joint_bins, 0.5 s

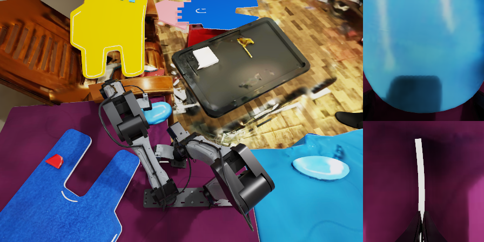R joints 35 76 28 -27 -20 -51, 151 83 14, 0 42 -91, 100 -2 -2, 4. L joints 29 129 96 -61 19 105, 383 241 15, 10 -32 -94, -97 -25 -1, 97. Camera -104 29 838, 48 1 -88, -2 -100 -2

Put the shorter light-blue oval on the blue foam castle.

128 128 128 128 128 128 0 122 125 123 132 128 121 255
